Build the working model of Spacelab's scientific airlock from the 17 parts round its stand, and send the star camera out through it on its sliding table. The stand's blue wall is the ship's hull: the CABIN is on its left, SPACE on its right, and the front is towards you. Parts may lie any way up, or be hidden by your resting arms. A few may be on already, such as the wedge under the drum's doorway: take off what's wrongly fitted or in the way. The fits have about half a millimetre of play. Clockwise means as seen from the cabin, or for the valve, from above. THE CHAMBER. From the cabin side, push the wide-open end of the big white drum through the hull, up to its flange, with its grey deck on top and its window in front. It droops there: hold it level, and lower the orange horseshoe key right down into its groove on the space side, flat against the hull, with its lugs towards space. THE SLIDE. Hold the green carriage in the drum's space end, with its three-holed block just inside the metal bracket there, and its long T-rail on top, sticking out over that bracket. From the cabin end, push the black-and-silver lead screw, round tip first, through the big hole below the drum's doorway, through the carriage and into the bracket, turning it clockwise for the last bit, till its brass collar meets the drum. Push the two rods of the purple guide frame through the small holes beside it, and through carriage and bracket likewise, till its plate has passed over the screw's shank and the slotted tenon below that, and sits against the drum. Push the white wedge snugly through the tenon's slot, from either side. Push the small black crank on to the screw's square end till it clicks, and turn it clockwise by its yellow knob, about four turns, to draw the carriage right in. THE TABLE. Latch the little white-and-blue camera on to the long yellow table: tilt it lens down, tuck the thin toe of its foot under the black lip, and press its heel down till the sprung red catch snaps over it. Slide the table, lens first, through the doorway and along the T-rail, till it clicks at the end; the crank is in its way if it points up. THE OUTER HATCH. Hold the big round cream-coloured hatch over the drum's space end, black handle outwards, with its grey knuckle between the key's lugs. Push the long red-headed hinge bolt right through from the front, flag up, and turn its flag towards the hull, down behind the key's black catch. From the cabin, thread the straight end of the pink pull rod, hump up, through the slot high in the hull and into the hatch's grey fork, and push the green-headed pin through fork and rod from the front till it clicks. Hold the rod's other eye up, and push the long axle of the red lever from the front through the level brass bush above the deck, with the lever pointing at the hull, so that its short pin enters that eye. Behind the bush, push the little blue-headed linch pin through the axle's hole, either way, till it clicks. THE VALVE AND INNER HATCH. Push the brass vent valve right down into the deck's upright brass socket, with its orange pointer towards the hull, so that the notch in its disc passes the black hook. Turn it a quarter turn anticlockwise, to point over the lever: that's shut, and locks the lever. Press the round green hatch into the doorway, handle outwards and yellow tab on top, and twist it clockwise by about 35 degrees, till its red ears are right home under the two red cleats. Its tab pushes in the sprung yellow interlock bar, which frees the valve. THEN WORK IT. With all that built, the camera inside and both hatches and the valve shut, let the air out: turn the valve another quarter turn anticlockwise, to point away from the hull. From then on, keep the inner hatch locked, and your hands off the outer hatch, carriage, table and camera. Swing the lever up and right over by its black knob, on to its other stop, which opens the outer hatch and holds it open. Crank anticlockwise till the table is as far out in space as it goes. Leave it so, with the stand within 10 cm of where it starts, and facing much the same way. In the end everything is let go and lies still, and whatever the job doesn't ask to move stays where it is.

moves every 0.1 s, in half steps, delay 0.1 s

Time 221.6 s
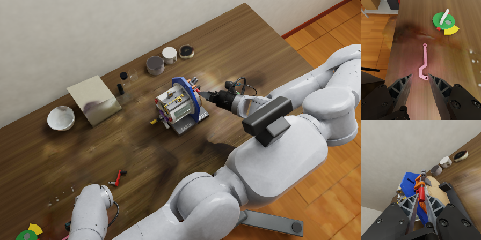C565 R520733385420535550557571541011e638678377 L411774261462588472442500581033e454655232

hold
R499500497489500516490
R499500497476498532490
R501500498474498538490
R501500498474500538490
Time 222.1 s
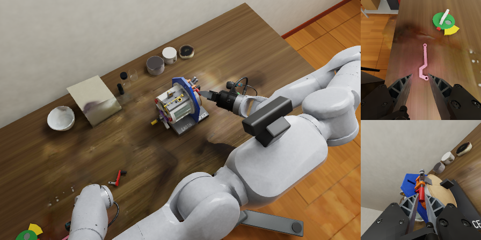C565 R519733385414526545542586530011e639679375 L411774261462588472442500581033e454655232

R501500498473500540490
R501500498473500540490
R501500498474500538490
R499500497474500538490
R498500499473500540490
